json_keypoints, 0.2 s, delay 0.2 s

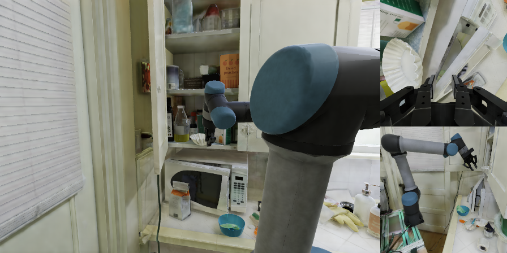R 548 -100 404, 49 -29 -82, -77 31 -57, 27. Camera -137 438 579, 84 -53 -12, -54 -84 0
{"arm": {"points": [488.9, -65.0, 502.4, 565.8, -106.7, 417.0, 530.1, -92.4, 390.6]}}

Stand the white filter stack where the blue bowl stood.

{"arm": {"points": [531.5, -65.6, 547.6, 604.1, -113.4, 461.6, 571.6, -92.4, 435.2]}}
